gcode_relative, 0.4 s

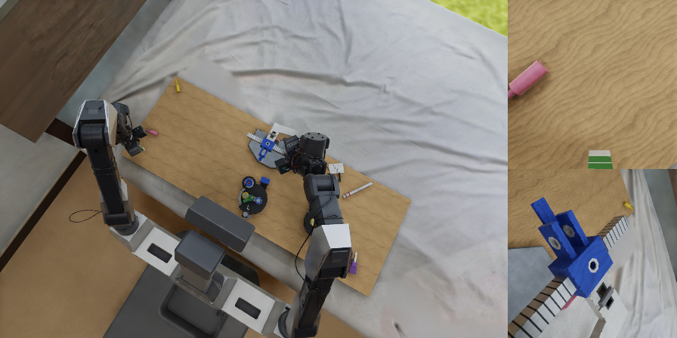R 447 -31 334, 41 57 -72, 41 58 70, 34. L 233 490 100, 3 -6 -100, -55 -83 3, 14. Camera 148 -81 1229, 20 11 -97, 49 -87 0

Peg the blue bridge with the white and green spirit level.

T1 G91 G1 X-10.5 Y-7.9 Z-0.6 A0.9 B17.3 C-26.3 S32.1
T2 G91 G1 X39.2 Y-69.6 Z46.9 A-10.4 B-11.0 C-8.3 S0.0
